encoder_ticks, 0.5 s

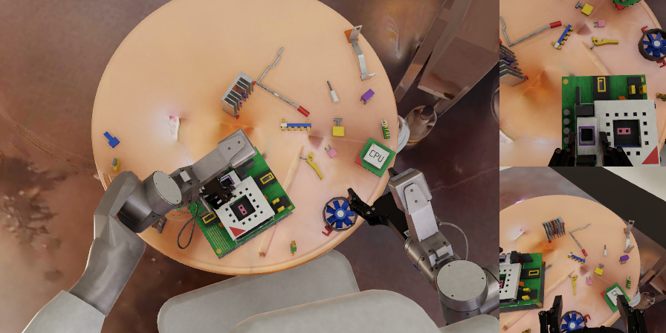R joints -59 18 1 -127 8 12 -3, 259 -233 234, 80 12 -59, 16 -99 1, 70. L joints -21 25 55 -87 4 42 -40, 363 2 129, 13 -48 -87, -97 -25 0, 29. Camera 113 32 1304, 22 -7 -97, -30 -95 0
1374,2250,2056,604,2139,2187,2019,70,1810,2329,2673,1059,2092,2522,1595,29

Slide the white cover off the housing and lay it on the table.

1374,2250,2056,604,2139,2187,2019,70,1809,2313,2678,1084,2096,2510,1602,28
